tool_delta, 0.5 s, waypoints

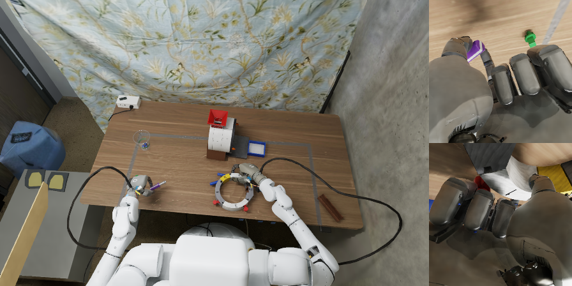R 117 1294 613, -50 86 1, 1 1 -100, 21, tips -34 -157 233, -32 -188 233, -9 -152 134, 12 -153 130, 32 -157 124. L -303 1241 516, 16 98 9, -43 -1 90, 15, tips -51 156 225, -51 181 226, -23 155 127, -2 156 126, 18 164 119. Camera 1329, 1 84 54, 100 -1 0

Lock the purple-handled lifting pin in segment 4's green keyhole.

R500500500500500500479t500500500m500500500 L315438565509498560485m500500500
